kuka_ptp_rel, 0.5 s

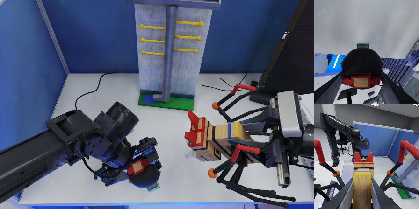R joints -9 58 68 -60 -78 -60, 217 -159 354, 25 95 -18, 97 -23 11, 31. L joints -45 91 78 -56 11 -63, 238 34 162, 10 -41 -91, 27 -87 42, 76. Camera -2 2 703, 65 -3 -76, -3 -100 1

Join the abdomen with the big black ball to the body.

R: GRIP(0.0)
L: PTP_REL {A1 1.91, A2 -6.40, A3 -7.09, A4 11.67, A5 7.03, A6 14.53}
L: GRIP(34.5)
